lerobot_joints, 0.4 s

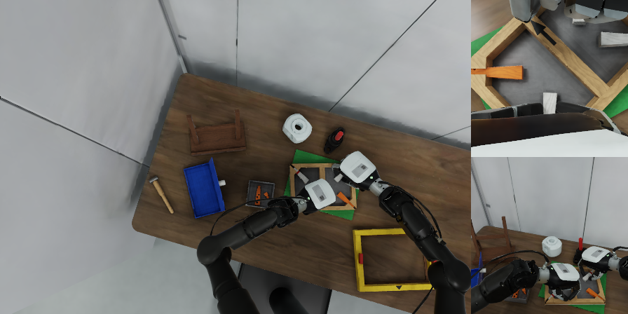R joints -59 -18 64 32 -34 -10 18, 508 34 19, -31 18 -93, 48 88 1, 16, tips -53 134 169, -50 169 165, -38 120 98, -57 127 97, -78 130 93. L joints -30 34 -36 -11 36 -4 -44, 387 88 29, -37 -21 -90, 50 -87 0, 0, tips 56 143 167, 54 163 160, 42 123 105, 60 125 99, 80 126 100. Camera 303 350 1218, 14 4 -99, 27 -96 0
{"right_j1.pos": -58.8, "right_j2.pos": -18.4, "right_j3.pos": 64.2, "right_j4.pos": 31.8, "right_j5.pos": -34.0, "right_j6.pos": -10.4, "right_j7.pos": 18.0, "right_grip.pos": 17, "right_thumb_x.pos": -53.4, "right_thumb_y.pos": 134.0, "right_thumb_z.pos": 168.5, "right_index_x.pos": -49.9, "right_index_y.pos": 169.0, "right_index_z.pos": 165.3, "right_middle_x.pos": -38.5, "right_middle_y.pos": 120.1, "right_middle_z.pos": 98.3, "right_ring_x.pos": -56.6, "right_ring_y.pos": 127.2, "right_ring_z.pos": 96.9, "right_little_x.pos": -78.3, "right_little_y.pos": 130.2, "right_little_z.pos": 93.5, "left_j1.pos": -30.0, "left_j2.pos": 34.0, "left_j3.pos": -35.7, "left_j4.pos": -10.6, "left_j5.pos": 36.2, "left_j6.pos": -3.8, "left_j7.pos": -43.8, "left_grip.pos": 0, "left_thumb_x.pos": 56.4, "left_thumb_y.pos": 142.8, "left_thumb_z.pos": 167.2, "left_index_x.pos": 53.6, "left_index_y.pos": 162.9, "left_index_z.pos": 159.9, "left_middle_x.pos": 42.3, "left_middle_y.pos": 122.6, "left_middle_z.pos": 105.4, "left_ring_x.pos": 60.5, "left_ring_y.pos": 124.8, "left_ring_z.pos": 99.1, "left_little_x.pos": 80.0, "left_little_y.pos": 126.3, "left_little_z.pos": 100.1}

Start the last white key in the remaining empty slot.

{"right_j1.pos": -58.9, "right_j2.pos": -18.7, "right_j3.pos": 64.1, "right_j4.pos": 30.9, "right_j5.pos": -33.7, "right_j6.pos": -10.1, "right_j7.pos": 18.5, "right_grip.pos": 29, "right_thumb_x.pos": -53.9, "right_thumb_y.pos": 131.9, "right_thumb_z.pos": 169.1, "right_index_x.pos": -50.3, "right_index_y.pos": 171.3, "right_index_z.pos": 166.0, "right_middle_x.pos": -38.5, "right_middle_y.pos": 120.1, "right_middle_z.pos": 98.3, "right_ring_x.pos": -56.6, "right_ring_y.pos": 127.2, "right_ring_z.pos": 96.9, "right_little_x.pos": -78.3, "right_little_y.pos": 130.2, "right_little_z.pos": 93.5, "left_j1.pos": -29.4, "left_j2.pos": 34.0, "left_j3.pos": -36.4, "left_j4.pos": -10.4, "left_j5.pos": 36.4, "left_j6.pos": -3.7, "left_j7.pos": -44.4, "left_grip.pos": 0, "left_thumb_x.pos": 56.6, "left_thumb_y.pos": 142.5, "left_thumb_z.pos": 167.3, "left_index_x.pos": 53.5, "left_index_y.pos": 162.7, "left_index_z.pos": 159.8, "left_middle_x.pos": 42.3, "left_middle_y.pos": 122.6, "left_middle_z.pos": 105.3, "left_ring_x.pos": 60.5, "left_ring_y.pos": 124.8, "left_ring_z.pos": 99.1, "left_little_x.pos": 80.0, "left_little_y.pos": 126.3, "left_little_z.pos": 100.1}
